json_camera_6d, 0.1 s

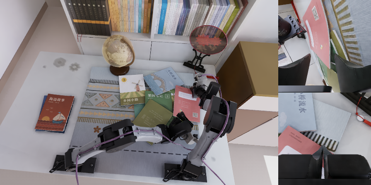R 337 -28 1111, -30 -55 78, 94 -30 15, 0. L 238 142 991, 58 -26 77, -39 75 54, 56. Camera 966, 2 -50 -87
{"right": {"position": [0.337, -0.028, 1.111], "rotation": [-0.151, -0.781, -0.605, 0.942, -0.299, 0.151], "gripper": 0.000}, "left": {"position": [0.238, 0.142, 0.991], "rotation": [0.714, 0.613, -0.337, -0.386, 0.748, 0.540], "gripper": 0.056}}

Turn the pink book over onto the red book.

{"right": {"position": [0.333, -0.002, 1.131], "rotation": [-0.138, -0.820, -0.555, 0.942, -0.282, 0.183], "gripper": 0.000}, "left": {"position": [0.233, 0.143, 1.000], "rotation": [0.721, 0.612, -0.327, -0.398, 0.751, 0.527], "gripper": 0.057}}
